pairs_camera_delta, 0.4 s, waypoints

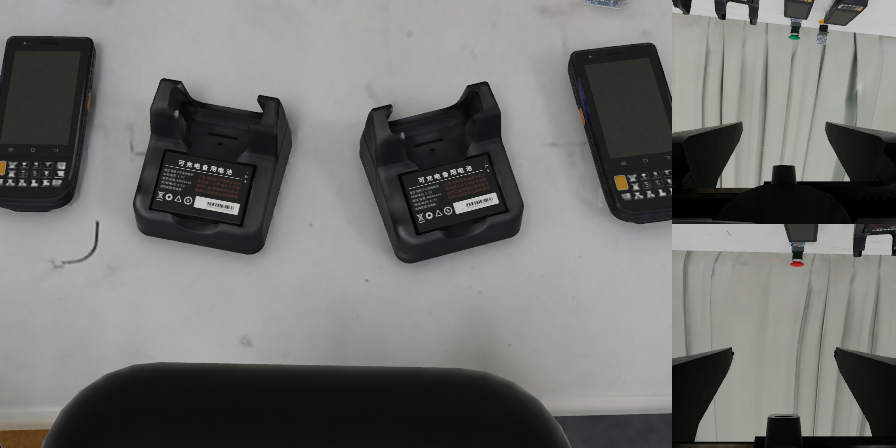R 256 75 685, 2 -75 67, -100 1 3, 84. L -229 81 669, 5 -80 60, -99 3 12, 84. Camera 849, 0 -50 -87

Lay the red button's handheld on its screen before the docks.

R: position x=-14 y=-97 z=+118 rotation rx=-24.6 ry=-0.8 rz=-3.1 | L: position x=+53 y=-30 z=+19 rotation rx=-12.9 ry=+23.0 rz=-5.1
